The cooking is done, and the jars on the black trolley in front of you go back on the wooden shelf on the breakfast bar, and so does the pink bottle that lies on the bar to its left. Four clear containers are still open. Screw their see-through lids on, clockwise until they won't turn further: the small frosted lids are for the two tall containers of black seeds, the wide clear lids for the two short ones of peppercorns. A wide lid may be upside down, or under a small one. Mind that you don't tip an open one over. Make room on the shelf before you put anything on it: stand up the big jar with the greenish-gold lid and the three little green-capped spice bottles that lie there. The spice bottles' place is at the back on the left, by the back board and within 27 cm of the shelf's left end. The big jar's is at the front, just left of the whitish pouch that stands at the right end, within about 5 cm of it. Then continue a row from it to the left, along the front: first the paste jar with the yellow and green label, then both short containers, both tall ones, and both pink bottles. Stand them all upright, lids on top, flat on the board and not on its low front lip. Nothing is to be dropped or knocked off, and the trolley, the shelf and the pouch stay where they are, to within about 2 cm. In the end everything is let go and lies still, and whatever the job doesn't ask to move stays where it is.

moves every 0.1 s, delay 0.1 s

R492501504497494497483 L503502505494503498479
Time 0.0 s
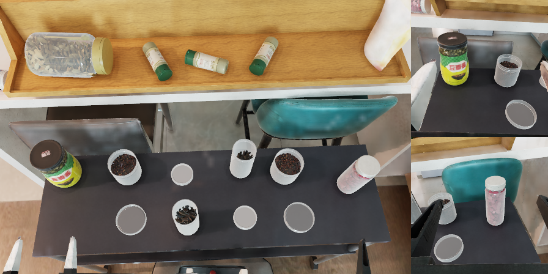C563 R586677282504497600600505496101 L416677284499495600600495501101

R483501507495488494483 L506504510489505497479
R469504511491479491490 L512508518480508494488
R462508514488474488500 L516511524474510492500
R455512516485469488500 L523516531468508491500
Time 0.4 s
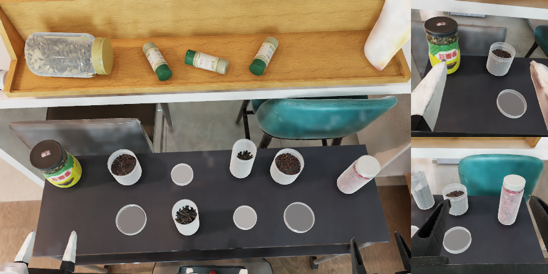C563 R577678285485505599599496516085 L419679288506514599599487496081

R448515517482466488500 L529520535464507491500
R444519516482464488500 L543524539461507494500
R443522516483465489500 L541527543460500496500
R442526515484465492500 L545531543462498499500
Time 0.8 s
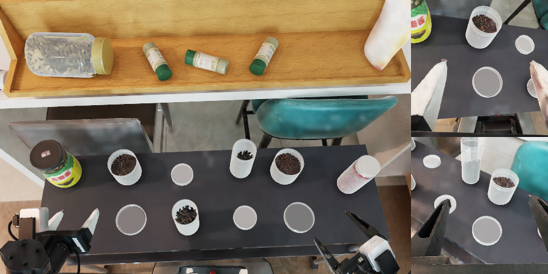C563 R557682291445528578579489560085 L430686301516553584596473499081

R439529514484464494500 L546534542463495500500
R439533514486465496500 L546535540467494502500
R437536514488466498500 L545534538470494504500
R437540513490466501500 L544534535473494504500
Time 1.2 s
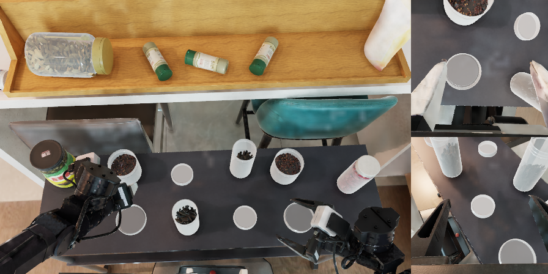C563 R533692297416542536538498592085 L449699317509587549595478522081

R438542512491467503500 L544534535475494503500
R441546513494469506500 L543535533477494503500
R444546513497472508500 L542535533478494503500
R453544512499476509500 L539533528481495503500
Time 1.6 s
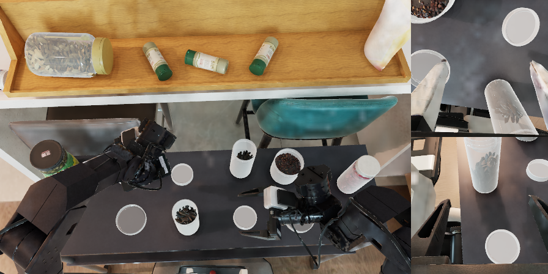C563 R513704301406535499501504600085 L464709328503597523593489535081

R458540512501478511500 L535532526484496502500
R469531511502484509500 L526525518488497501500
R477524509502489506500 L519519514492497500500
R488511504502494504500 L510509506496499499500
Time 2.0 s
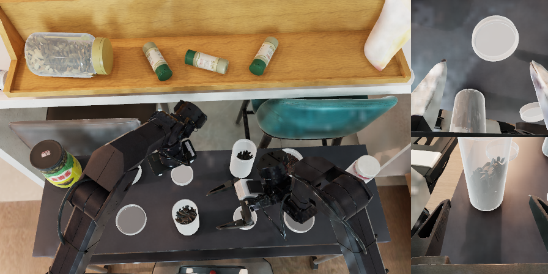C563 R499717306406523475474501597085 L475720337499600503591499542081

R494504501 L505502503
R497500498 L501498500
R498499498 L501497500
R498498498 L501497500
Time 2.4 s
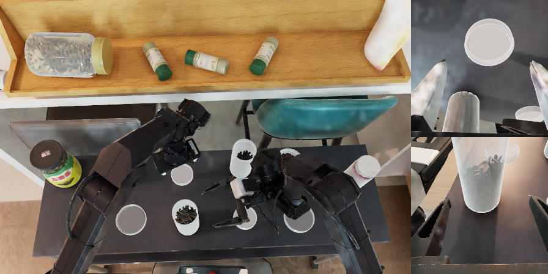C563 R497719308406522473472500596085 L477722338500600501590500543081

R498499498 L501498500
R498499498
hold
hold
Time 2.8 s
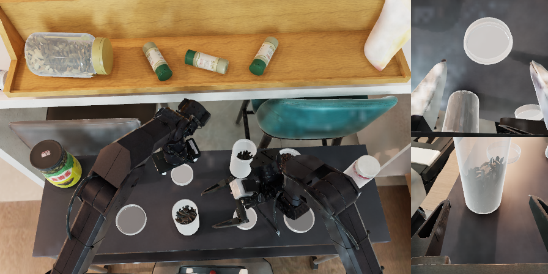C563 R497718307407522472471499596085 L477721338500600501591499542081

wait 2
R493505496 L500509500
R486510493 L501518500
R479517489 L500523499
R476520488 L500525498
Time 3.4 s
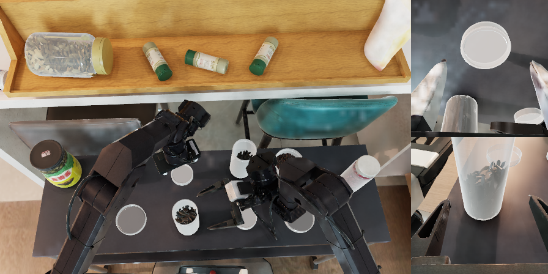C563 R493720306406521472471498596085 L478724339501600503591498542081

R477517490 L500522498
R481515492 L500520498
R485512495 L500512498
R487511496 L499506498
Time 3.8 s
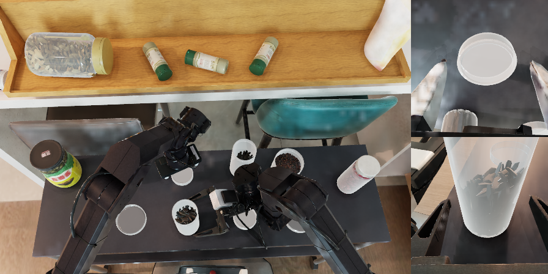C563 R484726303406521472471499596085 L478732338501600502591498542081

R492507497499501500460 L500503499500499501460
R497503499499501500460 L500502500500499501460
R500501500500501499460 L500502500500500501460
R501501500500501499460 L499502500500500501460
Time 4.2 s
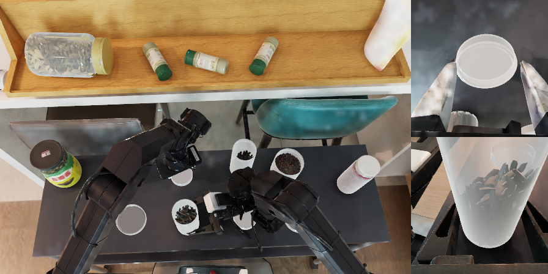C563 R481727302406521472471499596060 L478732338501600502591499542061

R501501501500500499460 L500501500500500501460
R501501501500500499460 L500501500500500501460
L500501500
hold
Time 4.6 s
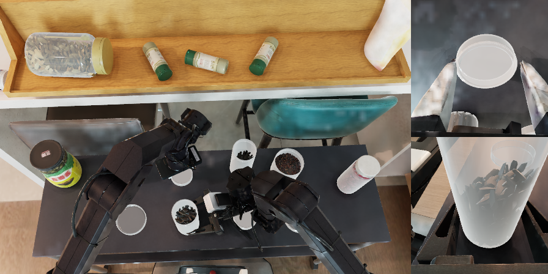C563 R481727302406521472471499596060 L478732338500600502591499542061

hold
hold
hold
R500494500 L499492499
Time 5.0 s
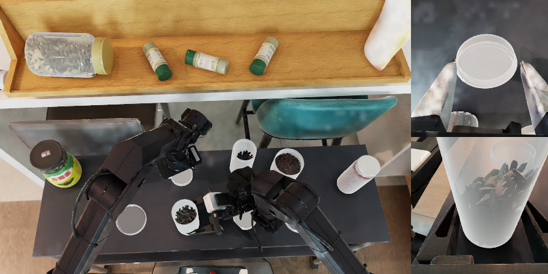C563 R481727302406521472471499596060 L478732338500600502591499542061

R500487499 L499482499
R501485502501501500490 L501466498500503499490
R501484504503502501490 L504453498502507499490
R501489502502502500490 L507440493504510498490
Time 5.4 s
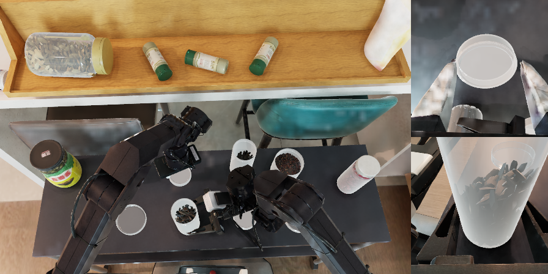C563 R482725302407523472472500596060 L477726336498600499592502540061

R502494500499500499490 L509435488504511498490
R497497487500492500490 L510432483504511497490
R493497476501485503490 L510433482504511496490
R492500483501488504490 L508440475503510496490
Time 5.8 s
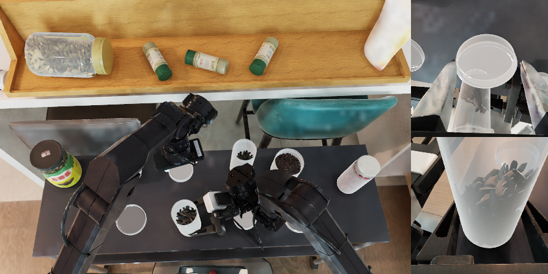C563 R482724299409524468467501594060 L480704331499600502596500526061

R495506493501494503490 L507447469502509496490
R498511499 L505461459500508498490
R499512500 L505472453500506500490
R499506501 L502490447498504501490
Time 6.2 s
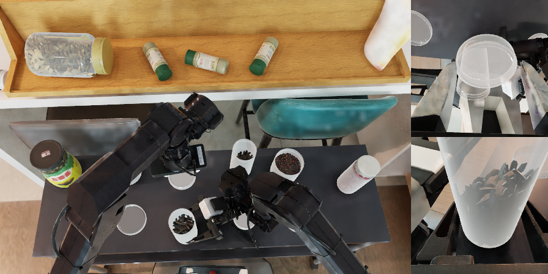C563 R480727295411522460459500591060 L482687319502600504599498516061

L501502445498504502490
L498511456
L498515468
L498517483
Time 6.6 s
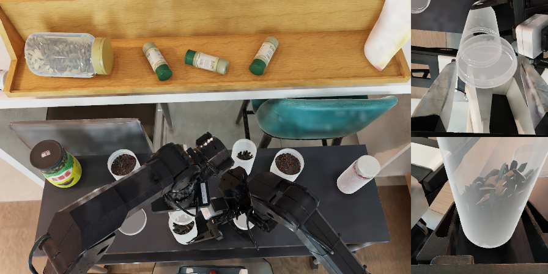C563 R480727296411522460459499591060 L483689300499600501599501512061

L498516493
L499509498
L499501498
L500497499
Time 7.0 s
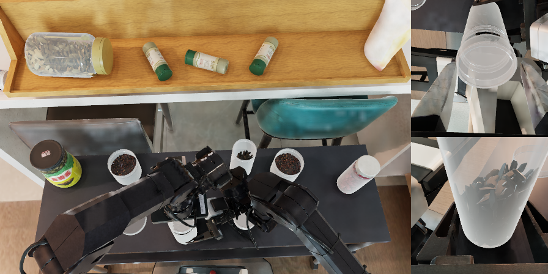C563 R480727296411521460459499591060 L482695298498600501599502512061

L500497499
L500497499
L500497499
L500498499
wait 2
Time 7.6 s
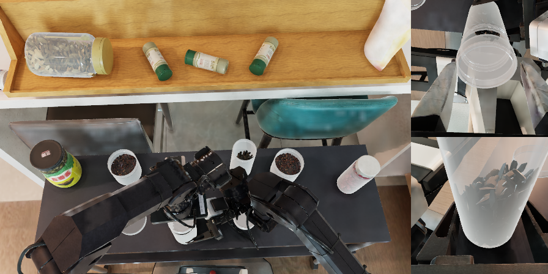C563 R480727296411521460459499591060 L482695298499600502599501512061

hold
hold
L500505500501500498504
L500510500501500497500
L499512499
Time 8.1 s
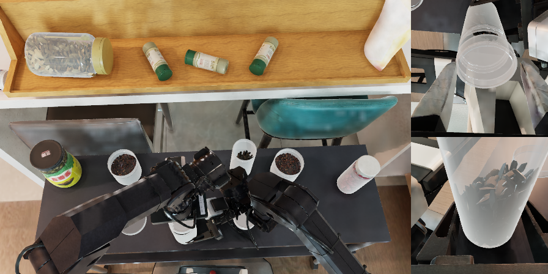C563 R480727296411521460459499591060 L482696298501600502599499512061

L499512500
L499512500
L500512500
L500507500
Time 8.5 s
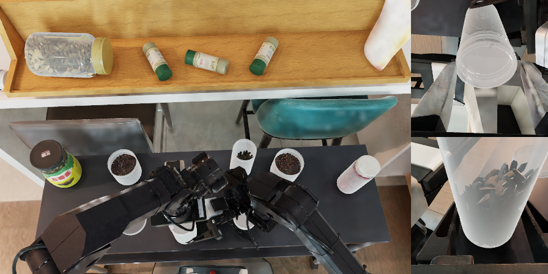C563 R480727296411521460459499591060 L482700298502600503599498512062

L500503500
hold
hold
L500502500500500500507
L500503500
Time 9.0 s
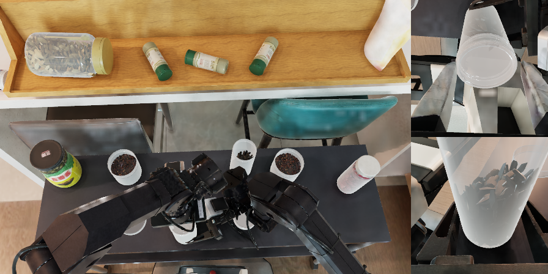C563 R480727296411521460459499591060 L482701298502600503599497512062

L500502500500519501500
L501502500500538501500
L501502499499544501500
L501502499499544501500
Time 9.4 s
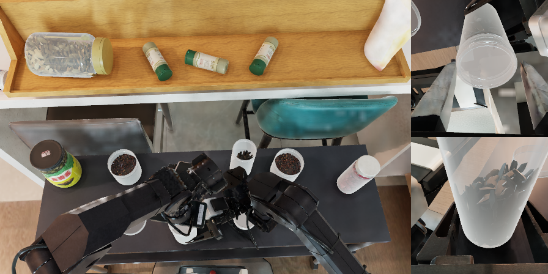C563 R480727296411521460459499591060 L482701298503600502597498475062

L501502499499544502500
L501502499500544502500
L500502498500544502500
L500501498499544501500
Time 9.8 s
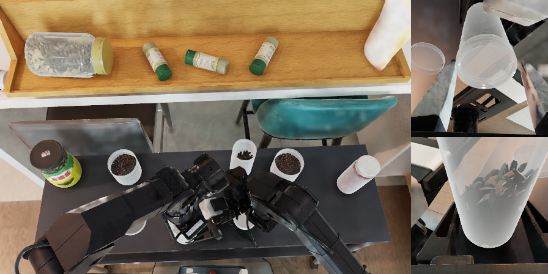C563 R480727296411521460459499591060 L483701297503600501561499421062

L500501498499544502500
L499502498499545502500
L497502497500545502500
L494501498500544503500
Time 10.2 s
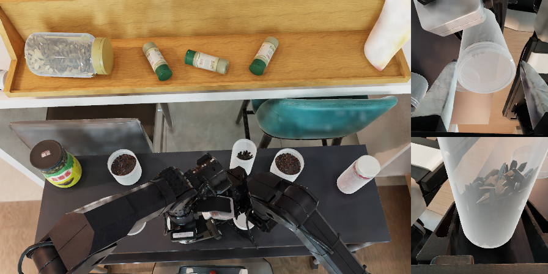C563 R480727296411521460459498591060 L485701296503600500498500400060

L495501499500525503500
L495501501500505503500
L495501501
L495501501
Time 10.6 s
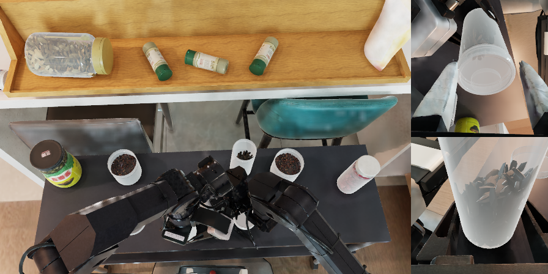C563 R480727296411521460459498591060 L485702295502600499468499405059

L495500502
L495500502
L496500502
L496500502
L496500502
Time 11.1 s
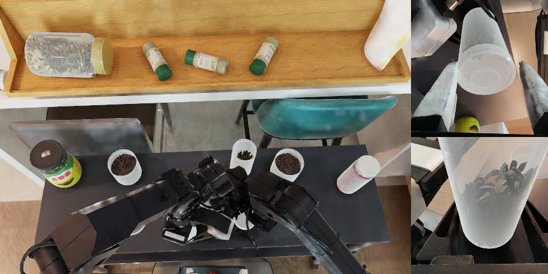C563 R480727296411521460459498591060 L484702295501600499468499405059

L496500501
L497500501
L497500501
L497500501
L498500501
L498501501
L498500501
L498500501
L498500501
L498500501
L498500501
hold
R500500499500499500514 L498500501501500500514
R500500499500499500513 L498500501501500500511
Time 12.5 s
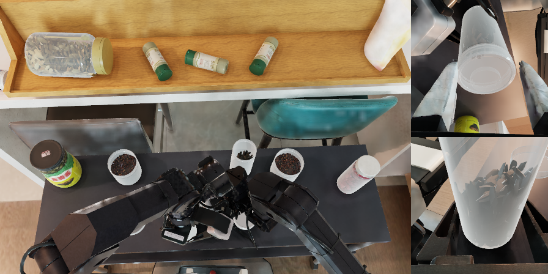C563 R480727296411521460459498591061 L483702296499600500468500405065

R500500499500500500510 L501501499499500499506
R499499501 L508500497499501497500
R499499501 L507499498500501497500
L505499499
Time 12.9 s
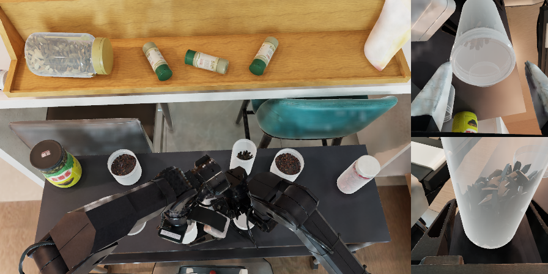C563 R480728295411521459458498591071 L482702296498600499469499405070

L503500499
L502500499
hold
hold
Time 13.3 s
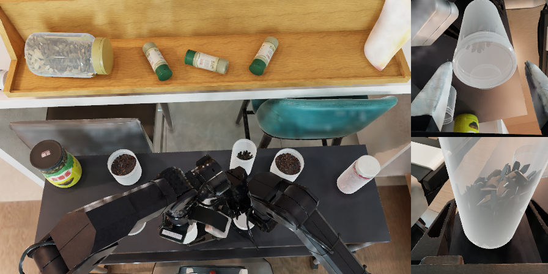C563 R480727296411521460458498591071 L483702296499600499469499405070

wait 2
R507498504 L501490500
R513496507 L501481499
R521495512 L499473506504499499500
R525492513 L496470511508498499500
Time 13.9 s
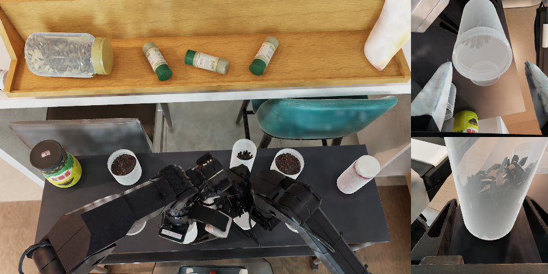C563 R483727297411521459458498591071 L483698296499600499469499405070

R522492512 L486467525512495500531
R517493510 L478465537514493500531
R509495505 L471466548516492500518
R504497502 L469467551516491500500
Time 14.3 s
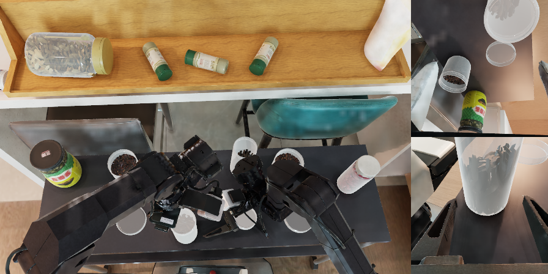C563 R491726301411522460459498591071 L477686306499599516474515405099

R501498500 L467469552516491500500
R501498500 L466470553516491500500
R501498500 L465470553516491500500
R501498500 L466470554517492501500
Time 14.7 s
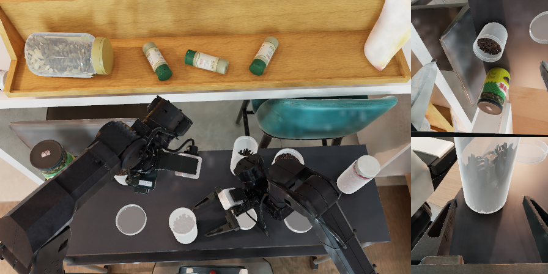C563 R491725301411522460459499591071 L465674326496593536484535408100

L465471554517492501500
L465472553516492501500
L464472553516492502500
L464472553517492502500
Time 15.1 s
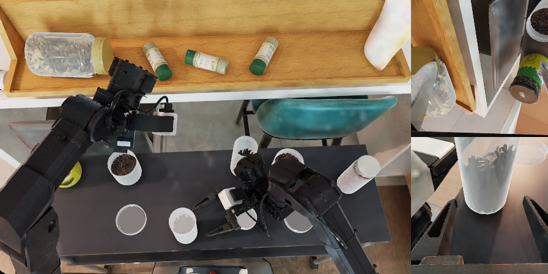C563 R491725301411521460459498591071 L452662347491582556492555417100

L467475549516493502500
L469477544514494502500
L476483534510495502500
L481488526508496501500
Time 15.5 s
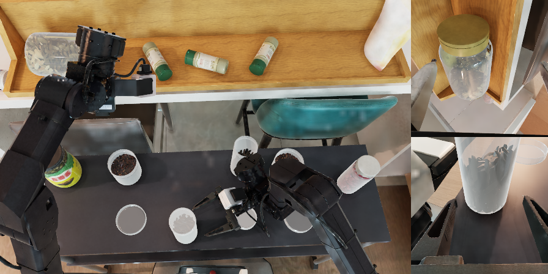C563 R491725301411521460459498591071 L441652365484569571497571430100

L490495514504498501500
L495498505
L498499501
L498500501
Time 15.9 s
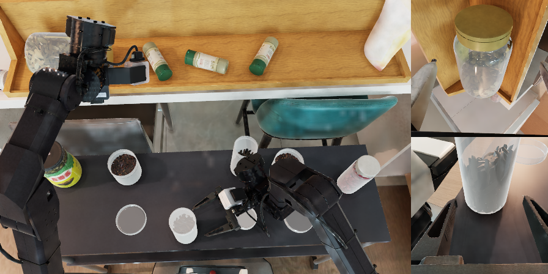C563 R491725301411521460459498591071 L438649370482565574498575434100

L498500501
L498501501
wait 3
L497506506
L495511513
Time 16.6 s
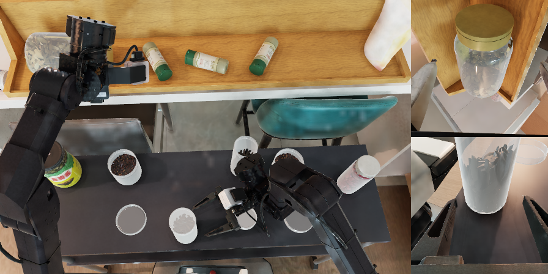C563 R491725301411521460459498591071 L438649371482565574498575434100

L493519521
L493526525
L493527525
L494526524
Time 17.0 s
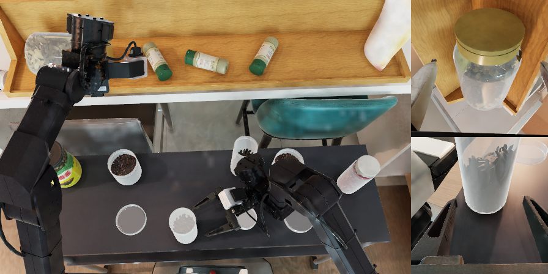C563 R491725301411521460459498591071 L435656379481564574498575434100

L495521521
L496517517
L497512514
L498509512
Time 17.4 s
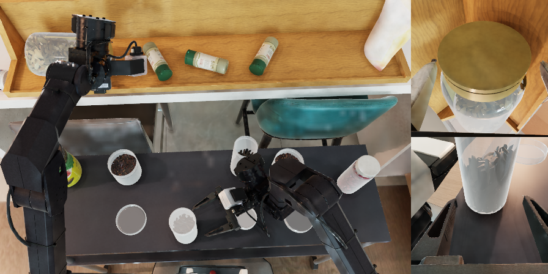C563 R491725301411521460459498591071 L433664386481565573497574433100

L499505508500501499460
L500502503500501500460
L501500500500500500460
L501500500500500500460
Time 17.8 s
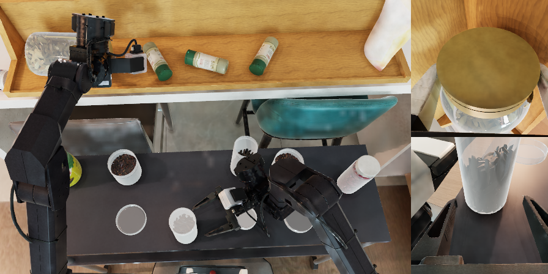C563 R491725301411521460459498591071 L433665389482565574497575434086

L501499500500500500460
L501500500500500500460
hold
hold
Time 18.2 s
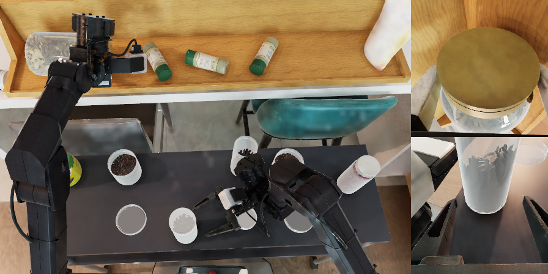C563 R491725301411521460459498591071 L433665389482565574497575433086

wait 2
L500492498
L499483496
L501477492501498500490
L505471491504496499490
L514470478505493499490
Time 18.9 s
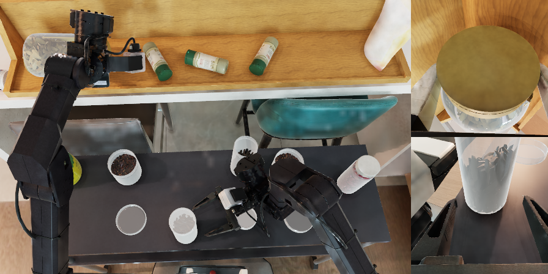C563 R491725301411521460459498591071 L432662386479568571499572431086

L525473466504492499490
L537479453503492495490
L542483448504491492490
L544493449505495486490
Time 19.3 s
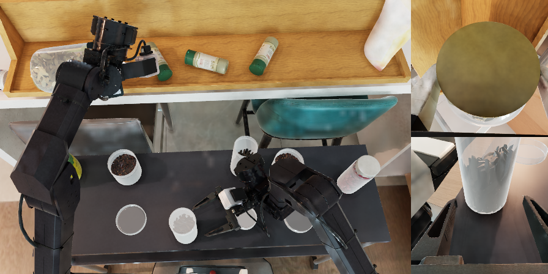C563 R491725301411521460459498591071 L442656373473566570513574434086

L546504452506500480490
L545514459506506473490
L544519464506511470490
L541521472503517468490
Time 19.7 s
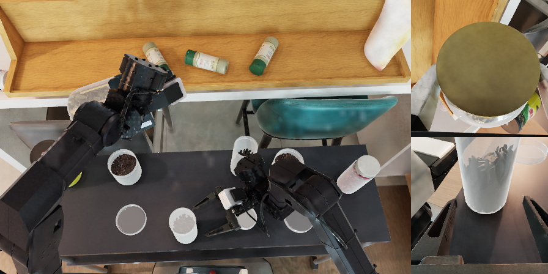C563 R491725301411521460459498591071 L460661356495568573536569437086

L539522477500522468490
L534520485497523468490
L528519490494523469490
L523518493491522470490
